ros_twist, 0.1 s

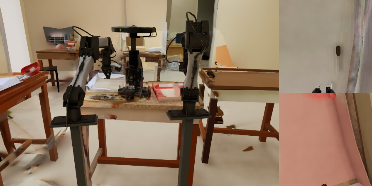R 241 -359 123, 26 -15 -96, -44 -90 2, 0. L 475 129 90, 11 -3 -99, -98 13 -12, 7. Camera -873 83 413, 94 -12 -31, -13 -99 0

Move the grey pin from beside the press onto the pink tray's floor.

right_twist: {linear: {x: 0.012, y: -0.062, z: 0.008}, angular: {x: 0.05, y: 0.07, z: -0.03}}
right_gripper: {position: 0.000}
left_twist: {linear: {x: 0.000, y: 0.005, z: 0.014}, angular: {x: 0.00, y: 0.00, z: 0.00}}
left_gripper: {position: 0.007}
